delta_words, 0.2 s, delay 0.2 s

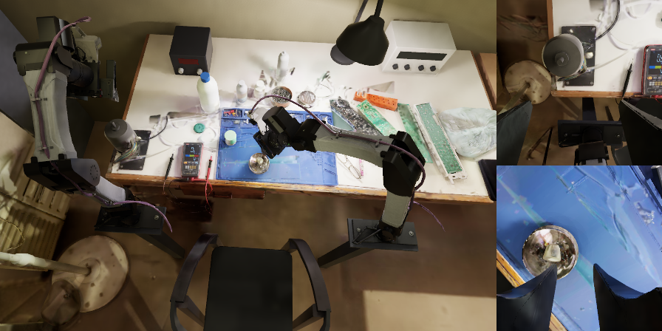R 73 890 485, -47 79 40, 64 -1 77, 37. L -420 678 536, 1 88 48, 100 1 -4, 87. Camera 984, 1 91 42, 100 -1 0

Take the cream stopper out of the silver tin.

R left 6 near 25 tipaway 1 tipleft 2 close 1 L right 0
